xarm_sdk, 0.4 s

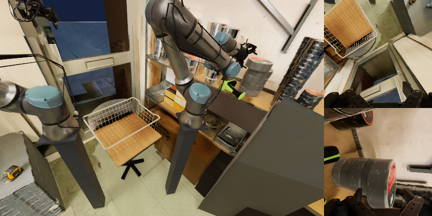R 168 -756 243, 5 -92 -38, 6 -38 92, 88. L 372 426 320, 46 2 -89, 0 100 3, 88. Camera -567 1 482, 76 -21 -61, -20 -98 10
right.set_servo_cartesian([168.3, -756.3, 242.8, 112.5, 1.9, 4.1])
right.set_gripper_position(850)
left.set_servo_cartesian([371.8, 426.3, 320.0, 178.3, 27.1, 179.2])
left.set_gripper_position(850)

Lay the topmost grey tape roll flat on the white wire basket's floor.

right.set_servo_cartesian([168.4, -756.1, 235.9, 112.0, 0.7, 3.5])
